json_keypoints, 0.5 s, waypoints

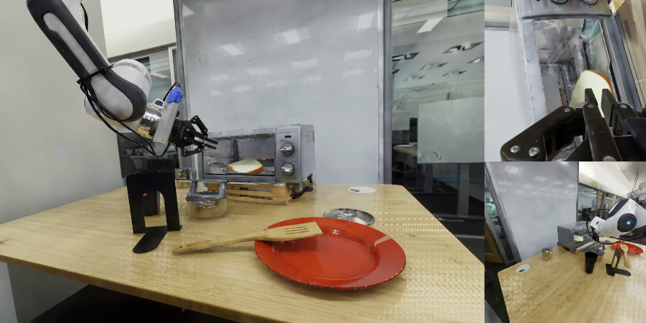R 705 -51 204, 72 -56 -41, -37 18 -91, 13. Camera 79 -474 246, 88 46 -13, 45 -89 -7
{"arm": {"points": [618.9, 16.5, 252.5, 711.3, -54.1, 218.6, 698.9, -48.1, 188.5]}}

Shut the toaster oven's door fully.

{"arm": {"points": [603.5, -25.7, 298.9, 661.8, -93.4, 218.2, 650.2, -84.1, 204.5]}}
